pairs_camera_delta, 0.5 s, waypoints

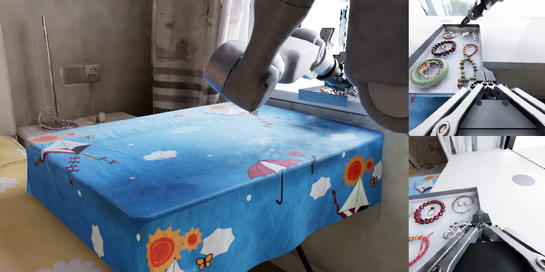R 581 -178 1419, -49 40 78, 79 -17 58, 2. L 442 -116 1202, 69 33 65, 61 21 -76, 2. Camera 340, 0 -96 -29

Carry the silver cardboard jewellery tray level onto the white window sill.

R: position x=+0 y=+1 z=+2 rotation rx=+0.0 ry=+0.1 rz=-0.2 grip=-2 | L: position x=+0 y=+1 z=+2 grip=-2
